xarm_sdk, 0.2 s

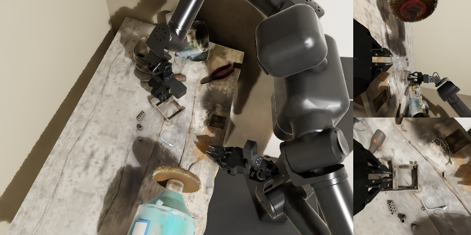R 441 -175 35, 0 0 -100, 70 71 0, 13. L 236 81 78, 89 -41 -21, -42 -91 -1, 16. Camera 309 636 1149, 5 -54 -84, -100 -8 0
right.set_servo_cartesian([440.6, -175.3, 35.2, -179.8, 0.0, 135.3])
right.set_gripper_position(105)
left.set_servo_cartesian([236.4, 81.1, 78.3, -178.3, -78.0, -26.8])
left.set_gripper_position(128)

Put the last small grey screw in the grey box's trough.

right.set_servo_cartesian([432.9, -167.1, 65.4, -180.1, 0.2, 132.1])
right.set_gripper_position(107)
left.set_servo_cartesian([236.5, 81.1, 78.4, -178.4, -77.9, -26.8])
left.set_gripper_position(129)
